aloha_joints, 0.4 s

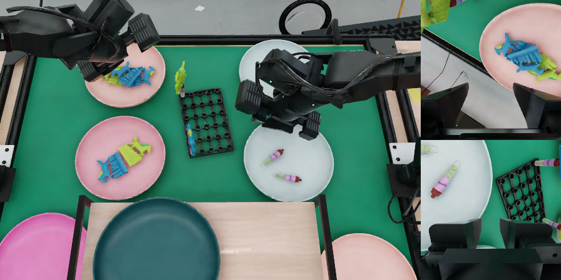R joints -19 90 53 -28 -1 84, 111 -126 70, 12 42 -90, 19 88 44, 24. L joints 35 94 62 -24 -17 -73, 270 154 106, 53 -27 -80, -24 86 -45, 67. Camera -220 -14 749, 39 -1 -92, -1 -100 0
[0.612, 1.638, 1.076, -0.417, -0.288, -1.270, 0.84, -0.330, 1.572, 0.932, -0.489, -0.024, 1.463, 0.30]

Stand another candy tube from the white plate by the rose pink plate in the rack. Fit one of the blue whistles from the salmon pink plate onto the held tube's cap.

[0.639, 1.743, 1.244, -0.685, -0.228, -1.495, 0.86, -0.352, 1.556, 0.944, -0.621, -0.111, 1.691, 0.30]
